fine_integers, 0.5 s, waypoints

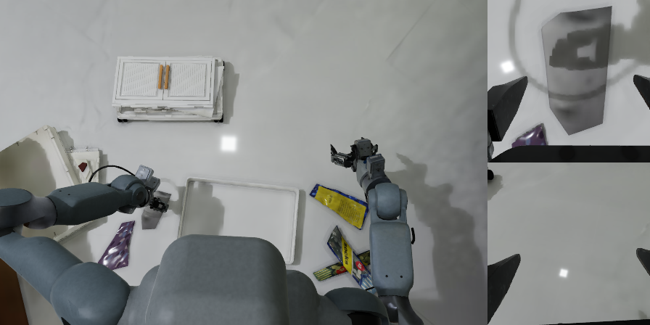R 536 -326 224, 78 22 -59, 28 -96 0, 101. L 338 304 46, 9 -3 -100, -31 -95 0, 92. Camera 36 -27 1518, 30 2 -95, 5 -100 0
53581,-32571,22401,-26693,-3806,-13579,10140,33758,30441,4572,30801,-4926,1481,9161

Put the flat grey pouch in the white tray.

53581,-32571,22401,-26693,-3806,-13579,10140,33802,30734,1077,30856,-4915,1412,9211
